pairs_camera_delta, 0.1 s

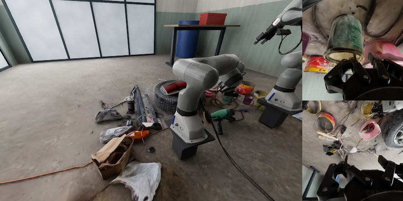R 972 -514 1124, -17 51 84, -95 15 -28, 87. L 809 -84 1363, 19 31 93, -96 -14 25, 41. Camera 740, 0 -86 -51

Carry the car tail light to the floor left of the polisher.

L: position x=-2 y=-12 z=-15 rotation rx=+0.0 ry=+0.1 rz=-0.1 grip=-1
